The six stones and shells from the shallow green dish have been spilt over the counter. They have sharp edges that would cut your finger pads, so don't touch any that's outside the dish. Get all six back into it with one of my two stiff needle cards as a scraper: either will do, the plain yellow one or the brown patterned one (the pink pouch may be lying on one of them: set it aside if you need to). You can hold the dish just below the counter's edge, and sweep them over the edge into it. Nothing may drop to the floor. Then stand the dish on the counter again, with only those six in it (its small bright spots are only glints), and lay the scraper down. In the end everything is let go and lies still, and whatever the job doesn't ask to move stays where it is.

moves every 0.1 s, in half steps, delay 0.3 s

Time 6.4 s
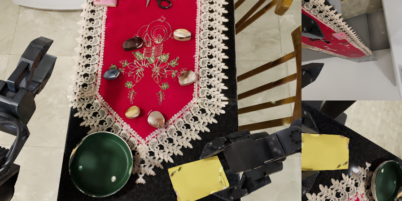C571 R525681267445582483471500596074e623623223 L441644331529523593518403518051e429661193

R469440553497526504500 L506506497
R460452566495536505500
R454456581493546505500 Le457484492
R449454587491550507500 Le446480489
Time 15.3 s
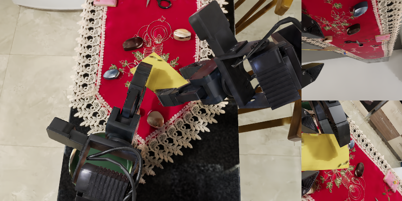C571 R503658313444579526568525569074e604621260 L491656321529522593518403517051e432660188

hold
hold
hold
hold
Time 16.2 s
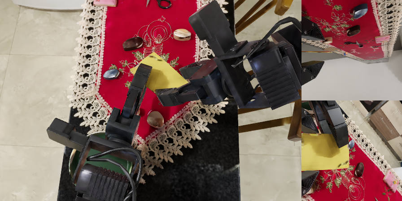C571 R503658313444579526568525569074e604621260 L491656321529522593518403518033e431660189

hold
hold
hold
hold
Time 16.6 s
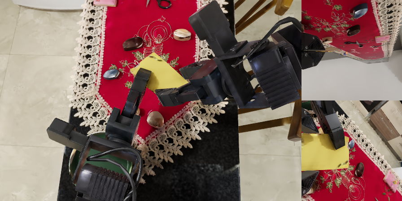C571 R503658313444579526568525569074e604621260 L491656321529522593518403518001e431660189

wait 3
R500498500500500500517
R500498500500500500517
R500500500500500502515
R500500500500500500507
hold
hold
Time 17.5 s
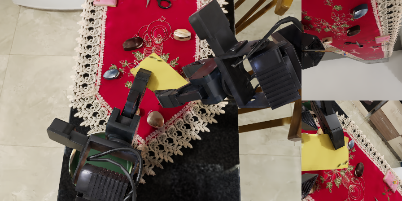C571 R503658313444578526568526569089e604621260 L491656321529523593518403518001e431660189

hold
hold
R508490497
R515480494
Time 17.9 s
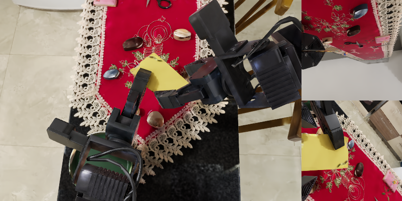C571 R503658313444579526568525569091e604621260 L491656321529523593518403518001e431660189

R518472484
R516470472500500498500 Le474502519
R496488452497500494500 L488500502499506506500e448498531
R478508440495500491500 L484498504498512512500
R456526425493496489500 L453492512493522523500
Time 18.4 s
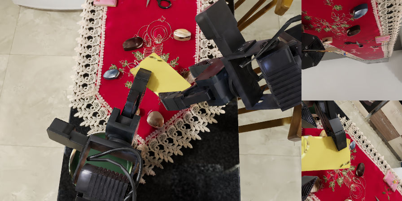C571 R506653309444579525568526569091e606619259 L490657321529523593517403518001e428660190

R446530424494496489500 L437492514488532532500
R434536428494496489500 L412482524491536541500
R429540435493496491500 L408484524490540546500
R426538445493496493500 L403484529490542548500
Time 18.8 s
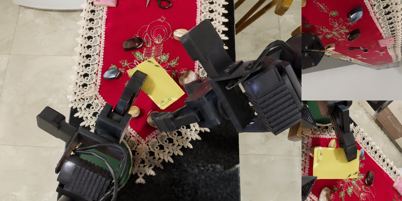C571 R499657297451584523570523567091e603619261 L485658321541535585534408522001e411654199

R429538451495498493500 L399486531488542548500
R447530465495498495500 L403488533490536546500
R462524475e472494520 L408486534491532541500e450396577
R485512492e494480515 L433488527494522529500
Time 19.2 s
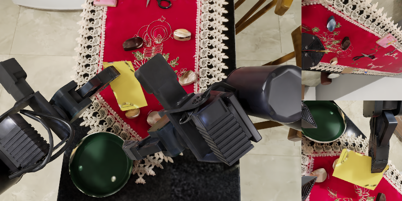C571 R485664287456588519571521567091e593624266 L470658323552557563564425515001e385636216

L453486526499514520500
L479492513499506510500
L489492511
L497498504
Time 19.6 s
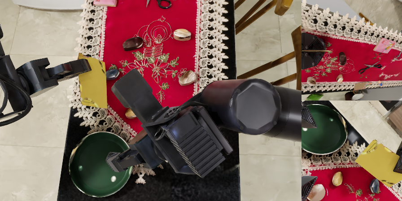C571 R481667283456588517571522568091e589624269 L457658326549571550581441504001e376620227

L496500502
L496500502
L496500502
hold
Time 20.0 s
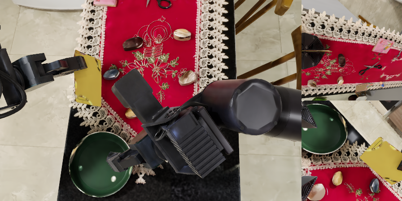C571 R481667283456588517570521568091e589624269 L456657327549572550582442503001e375619229

hold
hold
hold
R494516503500500498460
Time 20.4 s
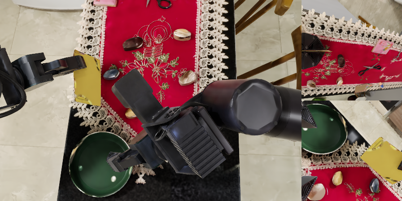C571 R481667283456588517570521568091e589624269 L456657328548572550582442504001e375618229

R489532507500500498460
R487538508500500500460
R488536504498500500464
R488532502498500500479
R488528504498500498488
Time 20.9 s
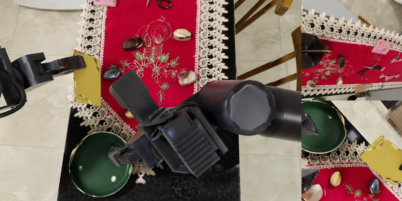C571 R479671285457588518571520568053e587625269 L456657328548572550582442504001e375618229

R494518501e494500503
R498508500
hold
hold
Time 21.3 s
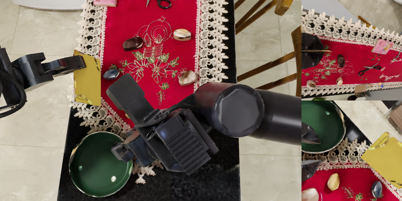C571 R477676285457589517570521568033e586627269 L456657327548572550582442504001e375618229

hold
R500502502502502500467
R500500502500500500467
R499500496500500500476
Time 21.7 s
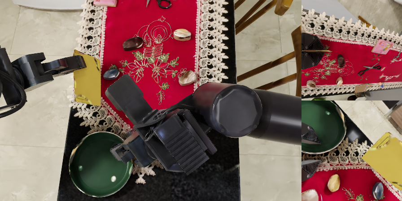C571 R477676285457589517570521568033e585627269 L456657327548572550582442504001e375618229

R500500500500500500494
R500500500500500500495
R500500498500500500495
hold
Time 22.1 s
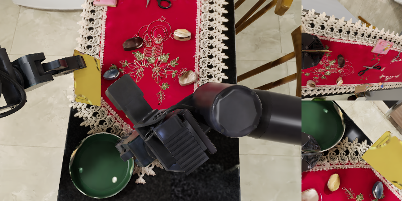C571 R477676286457589518571521567006e586627269 L456657327548572550582442504001e375618229

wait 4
R502484500497502504495
R504470499495504507495
R520454501495506509495
R536448499495508509495
R569462503497510506495
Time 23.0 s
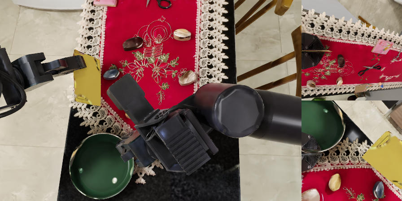C571 R478674285456588516571524566006e588626268 L456657327548572550582442504001e375618229

R593482500500510502495
R617496497500512500495
R626498494500512500495
R635502503500514500495
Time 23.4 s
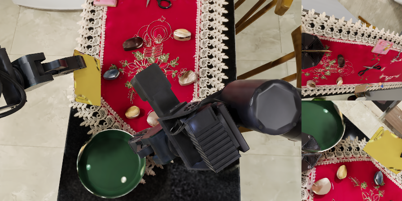C571 R490668285454587517574528561006e600622261 L456657327548572550582442504001e375618229

R634502507500514500495
R637502516502516498495
R636502521502518498495
R634504525502520498495 L504502487
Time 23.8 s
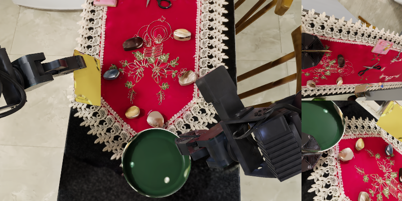C571 R512668284454587519578530555006e618613246 L456657327548572550582442504001e375618229

R635506529500520498495 L509504475
R635506531500518498495 L514508452
R638506535500520498495 L516510437
R638504535500520498495 L520516425
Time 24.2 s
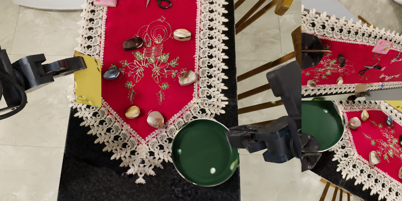C571 R541668288456586525584530545006e630595223 L457656325548572550582442504001e374617227

R635506533500520498495 L520520425
R619510531500520498495e494452472 L516518437
R600514527500518498495e496464486 L512512454
R568542525500518498495 L507506477
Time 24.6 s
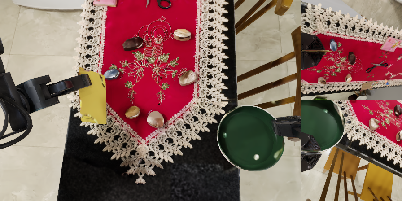C571 R567670294460587530589529535006e632582212 L461657313548572551582443503001e373616219

R542564529500518500495 L503504492
R516588528498518502495
R510598533498522500495
R489580526498516500495
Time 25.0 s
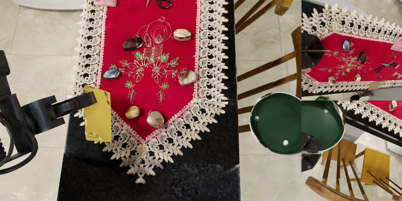C571 R582676300465587536593528523006e631581211 L462659307548572550582443504001e374619214

R476556519498510500495
R454526518500506500495
R437506514500504498495
R437494508
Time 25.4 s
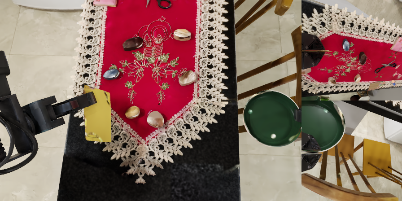C571 R581692306470587539595528512006e632591216 L462659307548572550582443504001e374619214

R447490511
R475492509
R487492508
R499494506
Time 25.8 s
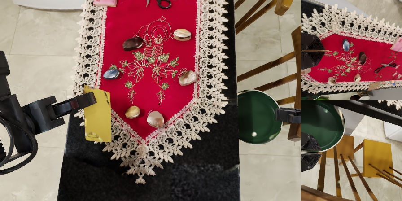C571 R571694307472588538596526510006e631597220 L462659307548572550582442504001e374619214

R499494506
R499494506
R499494506
R499496504
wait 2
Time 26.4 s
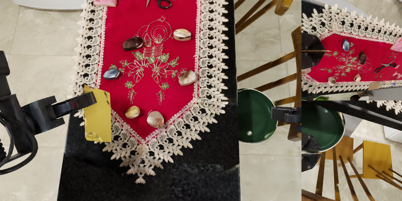C571 R570693308471588539596527511006e631598221 L462659307548572550582442504001e374619214

hold
L504516499
L510532501
L524540499
L534538500
L563520500
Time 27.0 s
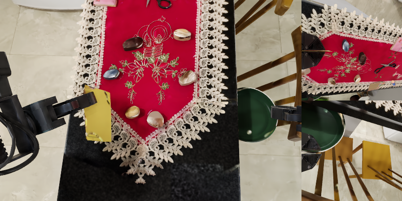C571 R570693308471587539596527511006e631598221 L462661308548572550582443504001e374620214

L587504503
L612486508
L622484508501504496500
L624486508501504496500
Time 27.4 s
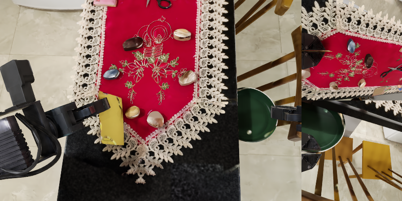C571 R570693308471587539596527511006e631598221 L472669308546573550583444506002e380629220

L622486508503502496500
L622488506
L621490502
L613490503
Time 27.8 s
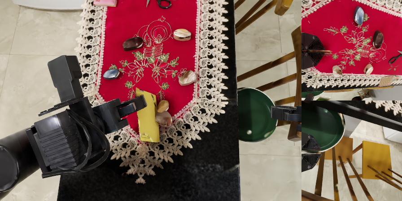C571 R570693308471587539596527511006e631598221 L494668309546573550583444505001e397645231

L605492500
L585494501
L568494499
L559496502
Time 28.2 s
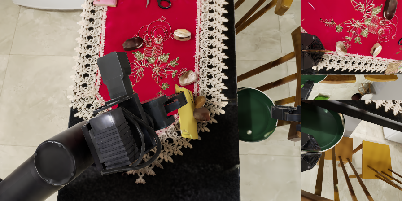C571 R570693308471587539596527511006e631598221 L515667310547572551582443504001e415655239

L559496500
L561496500
L561496500e537492534
L554496499e529486537
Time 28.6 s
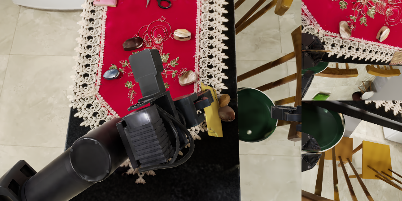C571 R570693308471587539596527511006e631598221 L527667311548572550582443504001e427657244

L551496501
L522484501
L496474499
L456462504500502498500e451476527
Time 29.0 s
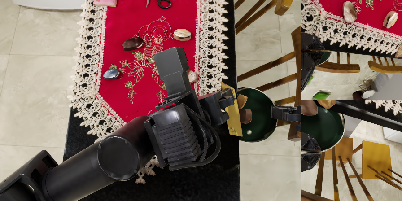C571 R570693308471587539596527511006e631598221 L538667311548572550582443504001e433656249

L431458509e425468528
L395472532504502503500
L380488538
L361498546502500502500
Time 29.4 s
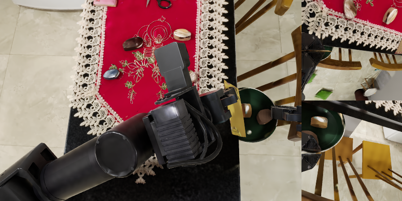C571 R570693308471587539596527511006e631598221 L532661311550572548581442504001e428653251

L359500545500502502500
L353502547
L353502547502500504500
L351506546
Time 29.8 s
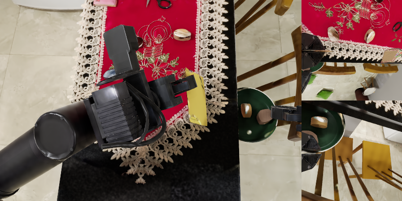C571 R570693308471587539596527511006e631598221 L509659318552571547581441500001e406644249

L349508546499498506500
L351506546499500504500
L353502545
L362502542501498504500e462448473
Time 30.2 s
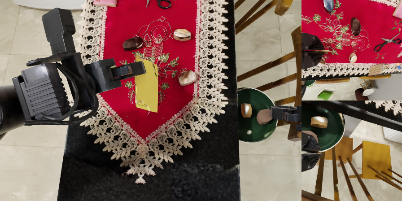C571 R570693308471587539596527511006e631598221 L482659326553571546581441498001e387630242

L376504536e476462483
L413502527
L438502520498498502500
L471498508
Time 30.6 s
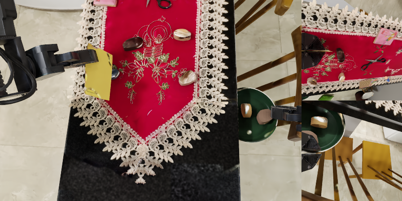C571 R570693308471587539596527511006e631598221 L460659333554571545581442496001e378620237

L487496506
hold
hold
hold
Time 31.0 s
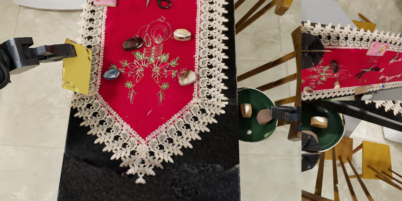C571 R570693308471587539596527511006e631598221 L449659336553572545581442497001e377617237

R502500514 L502516500
R502502530 L506532499
R504500550 L522542497
R506498562502500502495 L534544496
R507498570 L564526494
R505498570501500504495 L588510493
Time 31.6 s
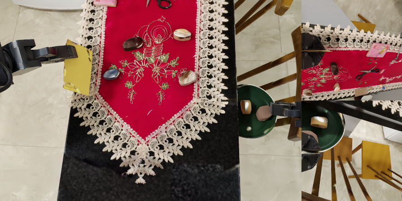C571 R570693313471588538596527511006e629602224 L450663337552572546582443497001e378619237

R504498558 L610498492
R504496550 L618494493
R503498526 L620494492
R499496510 L620492492
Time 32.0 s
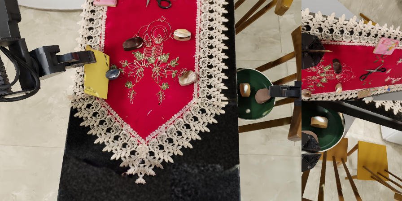C571 R571693325469587539595529511006e627608231 L464667336551573545582443498001e384626240

L620494492
L620494492e582554538
L620494492e587550535
L622492492
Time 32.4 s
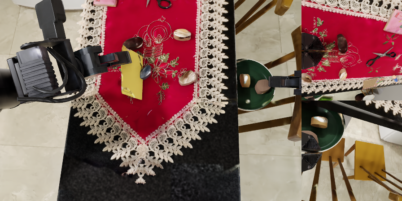C571 R571693328469587539595529511006e625610234 L486668335551573546582443498001e395636248

L618494493
L616494493
L596496494
L578496494
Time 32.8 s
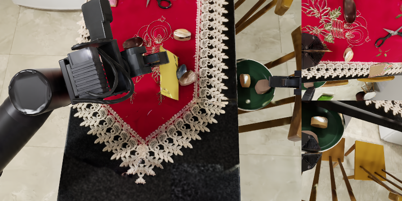C571 R571693328469587539595529511006e625610234 L508667334552573546582443498001e411644254

L562496496
L560496494
L560496496
L560498496
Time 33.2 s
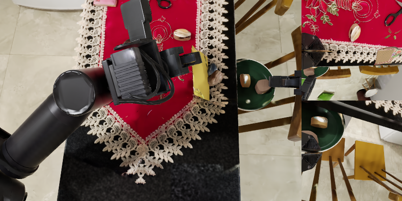C571 R571693328469587539595529511006e625610234 L522667333552572545582442497001e422647258

L560498496
L558498494
L544492496
L528488496e509482521
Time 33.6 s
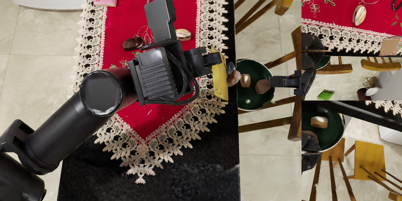C571 R571693328469587539595529511006e625610234 L534667333552572545582442497001e431647261

L492472503e479476523
L460458505502502502500
L428462523
L412474536
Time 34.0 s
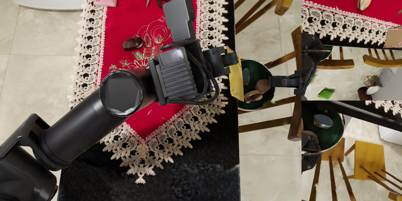C571 R571693328469587539595529511006e625610234 L540665331553572544581442497001e434645264

L388488551
L374494557502500502500
L365498564
L363498566
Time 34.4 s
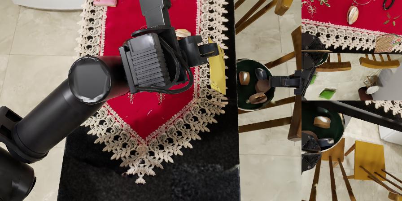C571 R571693328469587539595529511006e625610234 L524659336554572544581442496001e422641265

L363498564500498502500
L363498562
L363496564502498502500
L365496564e466460500
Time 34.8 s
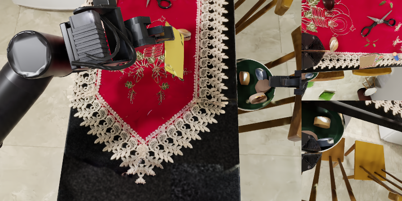C571 R571693328469587539595529511006e625610234 L499659347554572543581442494001e408633264

L375496559e477464507
L388494553500498500500
L420494539
L443492530
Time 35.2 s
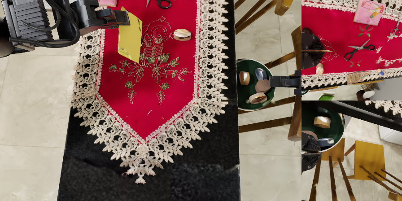C571 R571693328469587539595529511006e625610234 L477660357554572543582443493001e400626263

L476496513
L489498506
hold
hold
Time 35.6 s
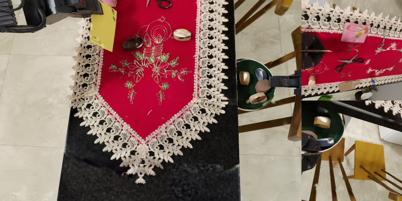C571 R571693328469587539595529511006e625610234 L462659364554572544582443494001e398621265

hold
R502502514 L504518499
R501502526 L508532499
R504498546 L520544495
R504498558 L531544494
R505496566 L561528492
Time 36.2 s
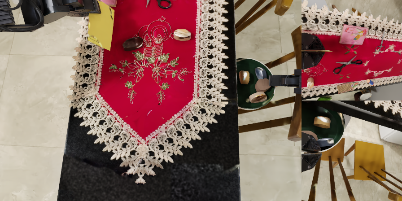C571 R571693330469587539595529511006e624611236 L462660365554572544582443494001e398621265

R502496564 L586510491
R502496564 L607500488
R502496564 L613500487
R503494552 L617500487
